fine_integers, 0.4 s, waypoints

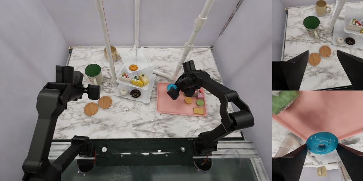R 347 -192 76, 30 33 -89, -76 65 -1, 59. L 239 280 256, 60 -6 -79, -11 -99 0, 62. Camera -106 44 850, 49 -1 -87, -1 -100 0
34735,-19242,7567,-11319,24572,2557,5888,23910,28045,25595,29401,-1602,9962,6205

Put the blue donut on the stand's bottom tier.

34849,-10242,8567,-12707,22142,4171,5401,23887,28031,25558,29439,-1694,9985,6199
